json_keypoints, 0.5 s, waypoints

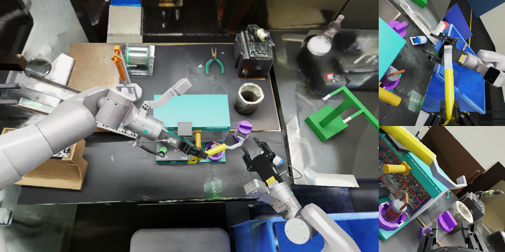R 410 -220 131, 92 36 -13, 35 -64 69, 41. L 371 -62 194, -29 -84 -46, -59 -21 78, 16. Camera 150 -1 865, 41 -4 -91, -3 -100 3
{"right": {"points": [299.3, -263.6, 146.9, 399.7, -201.0, 110.6, 420.6, -239.7, 152.2]}, "left": {"points": [406.7, 38.7, 248.5, 360.7, -65.9, 207.5, 382.0, -58.3, 179.9]}}

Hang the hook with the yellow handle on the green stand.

{"right": {"points": [251.1, -201.8, 151.2, 366.5, -158.0, 143.9, 364.5, -184.5, 197.4]}, "left": {"points": [422.9, 23.7, 269.9, 384.6, -85.7, 237.2, 391.3, -80.7, 219.0]}}
